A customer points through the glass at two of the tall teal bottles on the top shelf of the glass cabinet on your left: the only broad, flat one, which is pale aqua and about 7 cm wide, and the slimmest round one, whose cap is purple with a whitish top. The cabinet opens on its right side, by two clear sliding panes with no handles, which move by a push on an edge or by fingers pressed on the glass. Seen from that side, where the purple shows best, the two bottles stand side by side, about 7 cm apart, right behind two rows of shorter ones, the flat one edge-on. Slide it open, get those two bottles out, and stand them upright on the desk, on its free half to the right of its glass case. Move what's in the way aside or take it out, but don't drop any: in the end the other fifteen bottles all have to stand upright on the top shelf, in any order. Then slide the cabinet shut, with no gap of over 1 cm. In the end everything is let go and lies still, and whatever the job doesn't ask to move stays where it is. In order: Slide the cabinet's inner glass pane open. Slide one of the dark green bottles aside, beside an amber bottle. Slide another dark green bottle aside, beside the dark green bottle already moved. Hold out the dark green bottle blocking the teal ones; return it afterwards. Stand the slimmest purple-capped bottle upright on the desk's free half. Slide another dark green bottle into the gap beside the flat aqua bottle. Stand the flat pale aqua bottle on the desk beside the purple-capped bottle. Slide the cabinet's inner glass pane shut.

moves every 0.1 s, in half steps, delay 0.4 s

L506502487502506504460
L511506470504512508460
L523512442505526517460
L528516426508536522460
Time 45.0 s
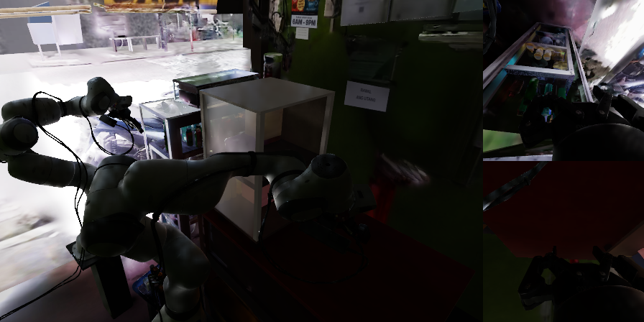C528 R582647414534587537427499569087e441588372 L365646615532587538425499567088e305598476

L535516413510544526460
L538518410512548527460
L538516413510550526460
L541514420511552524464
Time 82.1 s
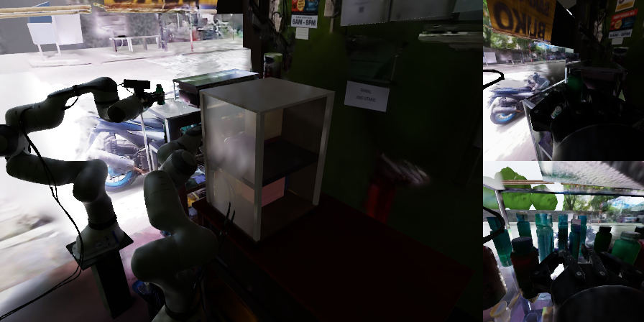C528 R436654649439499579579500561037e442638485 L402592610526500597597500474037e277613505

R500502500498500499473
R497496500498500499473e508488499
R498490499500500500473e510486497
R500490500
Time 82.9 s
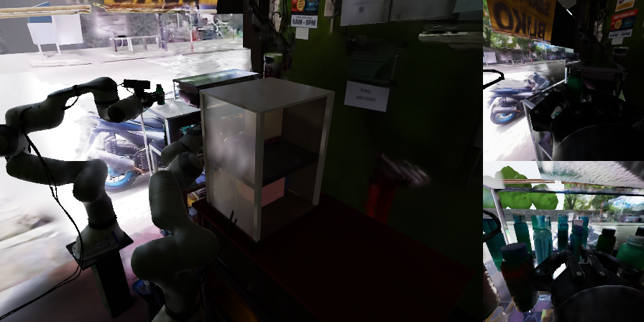C528 R435652650438500579579500562026e445639486 L402592610526500597597500474037e277613505

hold
R508498486500496500490
R518500471498494499490
R530500440
R533500419
R538500400499506502490
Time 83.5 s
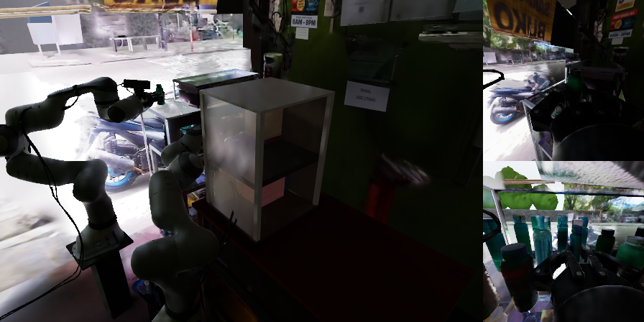C528 R435653650438500579579500562026e445638485 L402592610526500597597500474037e277613505

R548500395500510500490
R554498393500516500490
R554492393500518500490
R550488402498522499490
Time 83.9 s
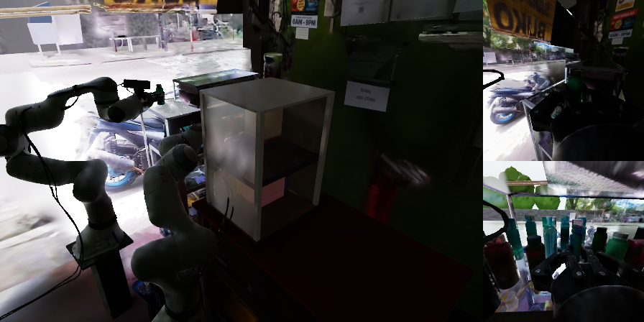C528 R442653638437500578578500563026e441625479 L402592610526500597597500474037e277613505

R548486410498522499490
R549498442482532494490e483446428
R552510467469542488490e470466441
R545514495467552487490
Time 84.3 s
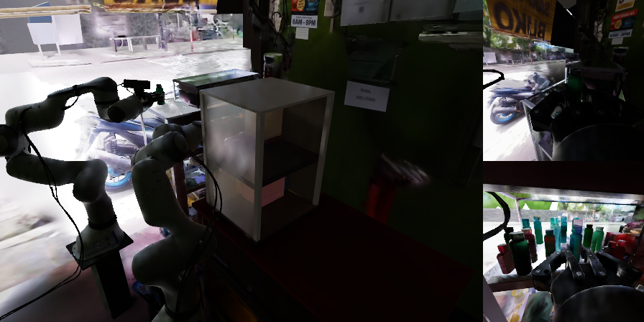C528 R453652617446500584584500554026e436606465 L402592610526500597597500474037e277613505

R543518504472554490490
R555526505478558495490
R552522505482558496490
R534516489488558496490
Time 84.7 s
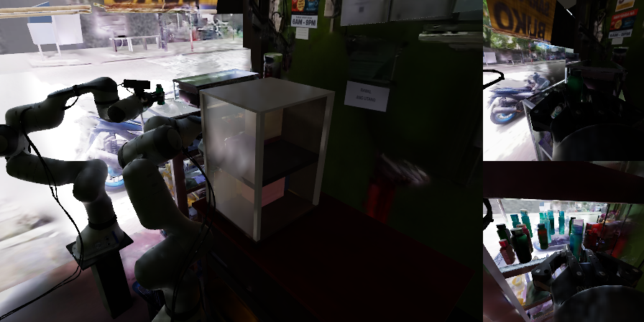C528 R464652607470515594595501530026e433596453 L402592610526500597597500474037e277613505

R530512475491558495490
R511494445501544496490e409562486
R492482423507530495490e395558455
R464468390513512493490
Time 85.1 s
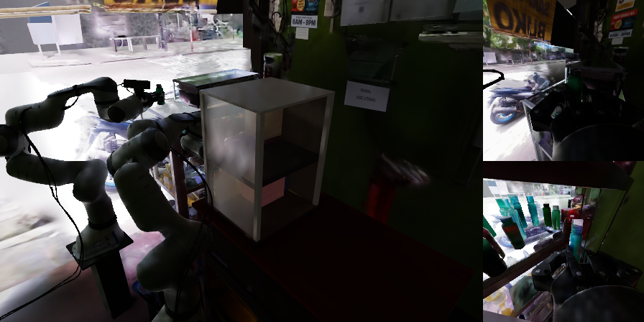C528 R474658606511531594599499489026e422602453 L402592610526500597597500474037e277613505

R453464376513502493490
R446450375518490494490
R444450377515482494490e427538348
R438446382514476496490e443540340
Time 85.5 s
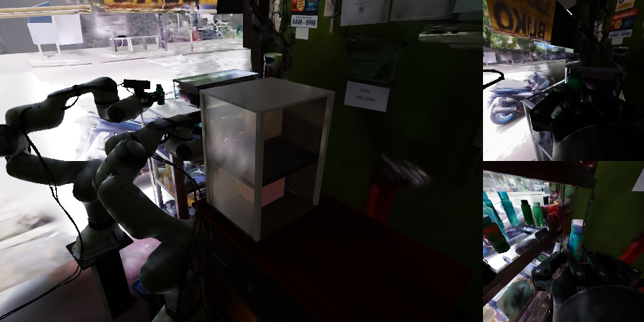C528 R475657593538531587592495462026e406613448 L402592610526500597597500474037e277613505

R431448381512472497490
R427444386508468499490
R430438389507464501490
R426436393502460501490e565472334
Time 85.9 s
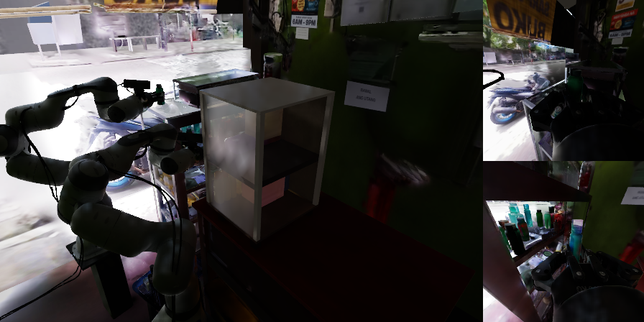C528 R463648569532520593595494469026e390617420 L402592610526500597597500474037e277613505

R422436395500458500490e591474337
R422432395494454501490
R424430394493452499490
R429430393488450498490
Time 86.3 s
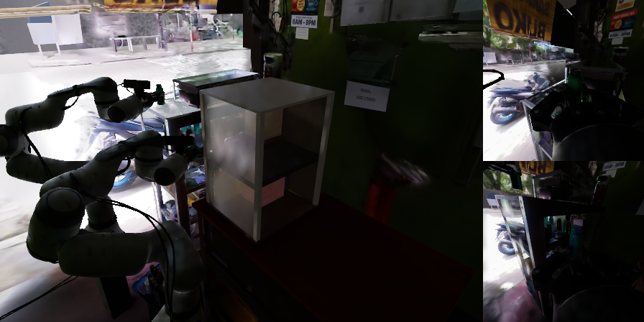C528 R448637546509514599600495492026e392618386 L402592610526500597597500474037e277613505

R434426394488452498490
R443422388487452497490e642534408
R453424386487452494490e607548429
R473424379485454493490
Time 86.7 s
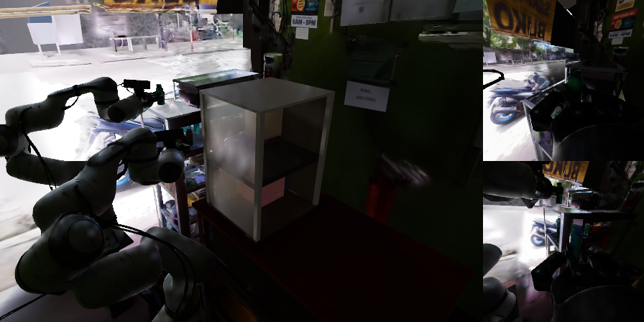C528 R431624525476518595597494525026e416614357 L402592610526500597597500474037e277613505

R490424377485460490490
R518428377487472490490
R533434378489478491490
R556446378492486494490
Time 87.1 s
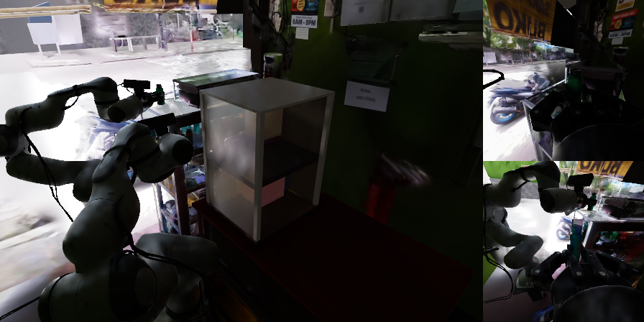C528 R417608499442529576578495562026e442621338 L402592610526500597597500474037e277613505

R567452380494492495490
R582462384
R587468387497504500490e475544490
R593480392499508502490e458540495
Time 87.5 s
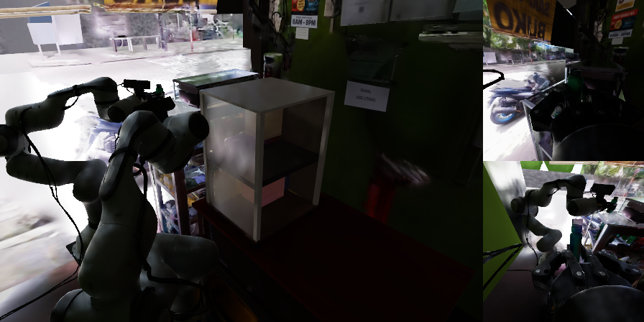C528 R422596477432538563567495574026e447630333 L402592610526500597597500474037e277613505

R596486395500512500490
R600496396502514504490
R602502397502514507490e458522505
R604512401507514508490e442512512
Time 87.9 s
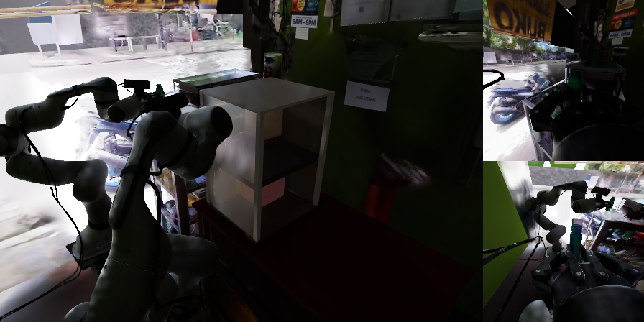C528 R438589454432540562566497575026e447640330 L402592610526500597597500474037e277613505

R604518404508520506490
R604530411509524507490
R605536412510522510490e454498517
R610542419514522511490e453482521
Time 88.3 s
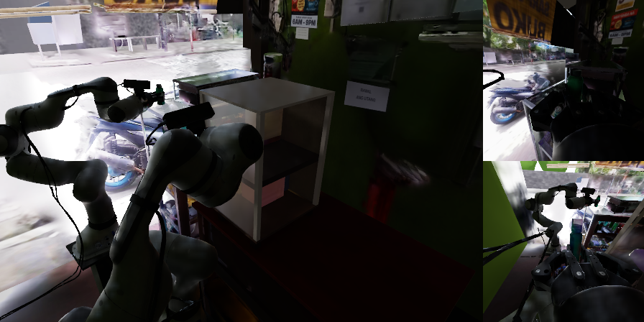C528 R459588433437536568573498568026e440647329 L402592610526500597597500474037e277613505

R609548423513526510490
R606556436514530508490
R614560443515526510490e480470515
R624564456517526508490e489450517
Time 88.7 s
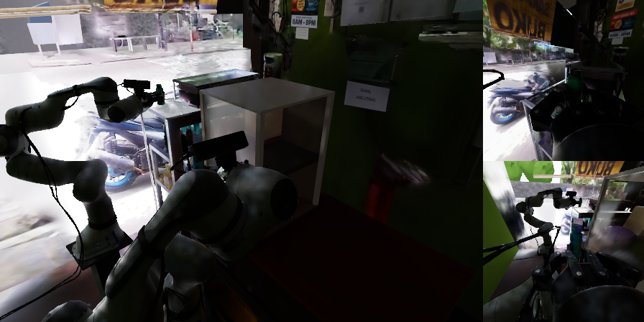C528 R481595415447527580583499556026e430650332 L402592610526500597597500474037e277613505

R621566463512530504490
R617566481510532503490
R620572488513528503490e515486497
R622578504512528502490e524476496
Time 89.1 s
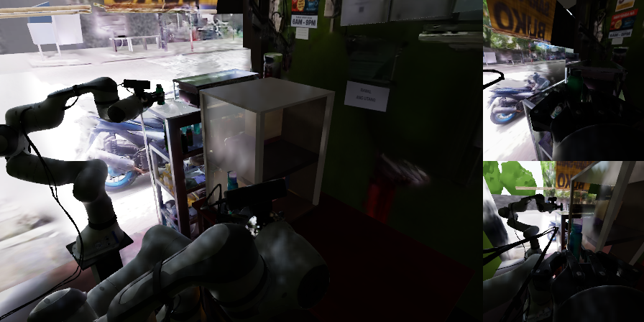C528 R504607402463514592593500538026e423647335 L402592610526500597597500474037e277613505

R621578512507530501490
R610580518506530499490
R608590522508528499490
R591592521506524499490
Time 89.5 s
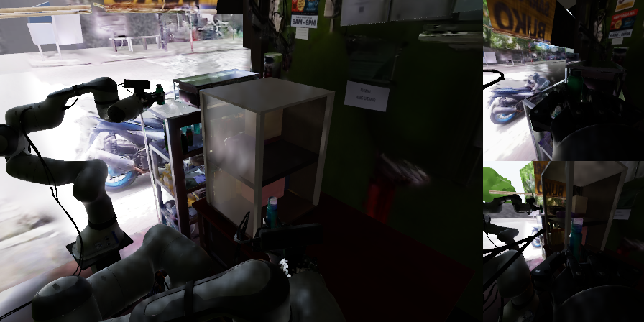C528 R529621398483506598599500517026e424641336 L402592610526500597597500474037e277613505

R574590520504520501490e526502490
R539574508503514500490e512498497
R520562503501510498490
R506536499
